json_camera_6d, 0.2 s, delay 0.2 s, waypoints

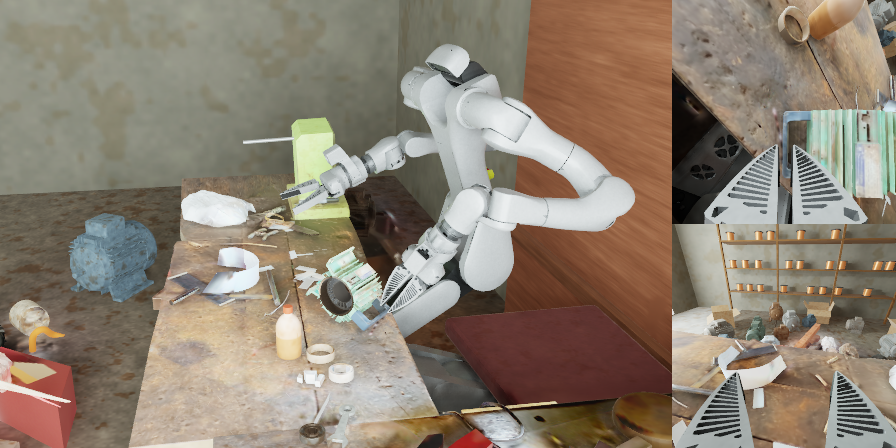R -133 -61 2138, -88 45 -15, -33 -35 88, 119. L 127 191 1768, -52 72 46, -69 -67 26, 16. Camera 844, 0 -94 -34
{"right": {"position": [-0.133, -0.061, 2.138], "rotation": [-0.342, -0.821, -0.456, -0.332, -0.349, 0.876], "gripper": 0.119}, "left": {"position": [0.127, 0.191, 1.768], "rotation": [-0.496, 0.180, -0.850, -0.692, -0.673, 0.261], "gripper": 0.016}}

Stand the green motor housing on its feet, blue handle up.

{"right": {"position": [-0.133, -0.061, 2.138], "rotation": [-0.342, -0.821, -0.456, -0.332, -0.349, 0.876], "gripper": 0.119}, "left": {"position": [0.113, 0.212, 1.780], "rotation": [-0.493, 0.175, -0.852, -0.687, -0.679, 0.258], "gripper": 0.016}}
